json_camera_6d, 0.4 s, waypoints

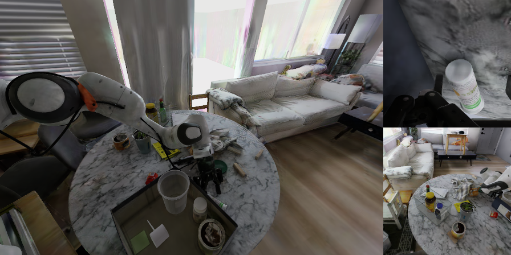R 87 285 615, 20 98 -10, 81 -10 58, 70. Camera 606, 0 -82 -57
{"arm": {"position": [0.087, 0.285, 0.615], "rotation": [-0.556, 0.194, 0.808, 0.808, -0.102, 0.580], "gripper": 0.070}}

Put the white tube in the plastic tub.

{"arm": {"position": [0.085, 0.283, 0.614], "rotation": [-0.555, 0.185, 0.811, 0.811, -0.094, 0.577], "gripper": 0.025}}
